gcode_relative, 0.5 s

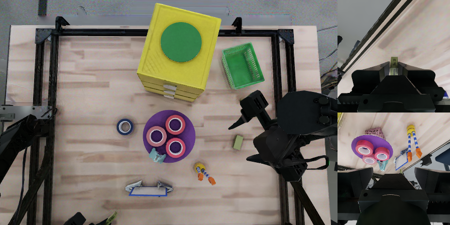R -34 -177 265, -29 53 -80, -87 -49 -1, 78. L -321 204 51, 26 -28 -92, 73 68 0, 13. Camera 1 3 699, 8 -2 -100, 0 -100 2

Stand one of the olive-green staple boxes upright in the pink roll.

T1 G91 G1 X0.0 Y0.0 Z0.0 A0.0 B0.0 C0.0 S79.0
T2 G91 G1 X10.9 Y-40.3 Z30.2 A0.4 B16.6 C13.7 S0.0
